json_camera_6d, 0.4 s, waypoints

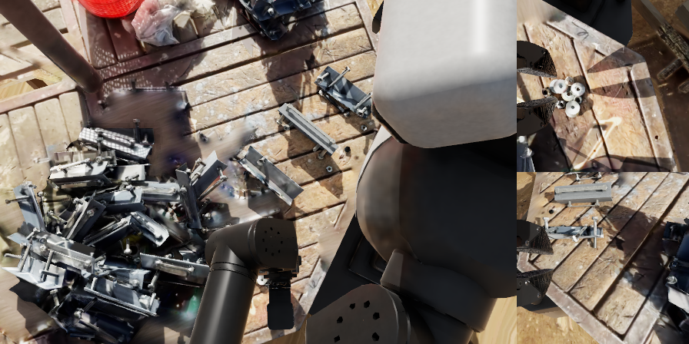R 267 -324 1116, -26 57 78, 54 -59 60, 18. L 38 213 1108, 0 30 95, -100 2 0, 26. Camera 1165, 0 -17 -99
{"right": {"position": [0.267, -0.324, 1.116], "rotation": [-0.802, -0.577, 0.156, 0.540, -0.586, 0.604], "gripper": 0.018}, "left": {"position": [0.038, 0.213, 1.108], "rotation": [0.020, 0.953, -0.301, -1.000, 0.019, -0.005], "gripper": 0.026}}

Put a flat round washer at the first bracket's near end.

{"right": {"position": [0.267, -0.323, 1.116], "rotation": [-0.802, -0.577, 0.156, 0.540, -0.587, 0.603], "gripper": 0.018}, "left": {"position": [0.037, 0.251, 1.107], "rotation": [0.350, 0.892, -0.286, -0.936, 0.348, -0.061], "gripper": 0.026}}
